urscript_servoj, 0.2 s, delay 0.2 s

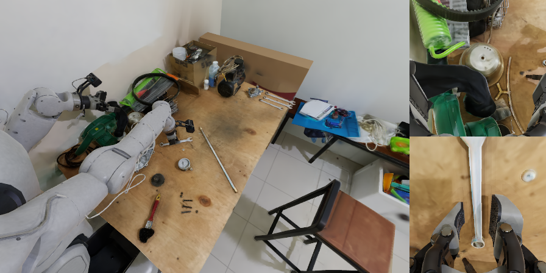R joints -32 -111 97 -29 -80 55 52, 548 -45 21, 18 1 -98, -68 -72 -13, 30. L joints 89 -85 -93 -126 77 -7 -63, 460 234 222, 81 -15 -56, -17 -99 1, 121. Camera 190 -482 770, 50 34 -79, 56 -83 0
servoj([-0.5512, -1.9350, 1.6849, -0.5046, -1.3961, 0.9639, 0.9128]) # right
rq_move(191) # right
servoj([1.5505, -1.4791, -1.6191, -2.2055, 1.3516, -0.1237, -1.0964]) # left
rq_move(0) # left

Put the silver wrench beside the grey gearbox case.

servoj([-0.5374, -1.9323, 1.7072, -0.4650, -1.3746, 0.9384, 0.8740]) # right
rq_move(255) # right
